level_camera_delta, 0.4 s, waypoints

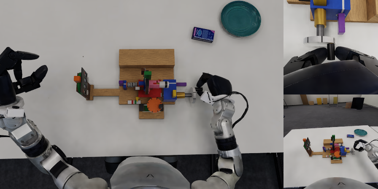R 223 767 194, -50 86 8, 1 -9 100, 12, tips -19 71 117, -19 99 118, -53 46 56. L -234 441 176, 81 15 57, -17 -87 47, 25, tips 7 67 123, 13 107 122, 51 52 62. Camera 832, 0 98 22, 100 0 0

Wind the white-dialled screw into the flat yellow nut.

R497524507500499500488t500500500i500500500 L500500500500500500505t500500500i500499500
